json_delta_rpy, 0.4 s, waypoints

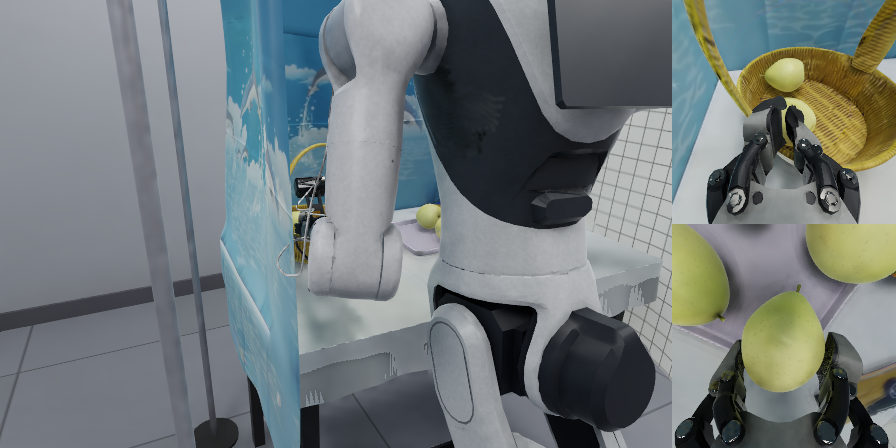R 397 -339 45, 37 10 -93, 53 -84 12, 80. L 437 177 108, 98 -10 -15, -10 -99 -1, 0. Camera -563 546 507, 85 -38 -35, -41 -91 0

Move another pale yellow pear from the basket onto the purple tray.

{"right": {"position": {"x": 1.3, "y": 0.6, "z": -7.1}, "rotation": {"roll": 0.2, "pitch": -0.6, "yaw": 0.0}, "grip": 0.86}, "left": {"position": {"x": -0.9, "y": 0.4, "z": -2.8}, "rotation": {"roll": 0.0, "pitch": 0.5, "yaw": 0.1}}}
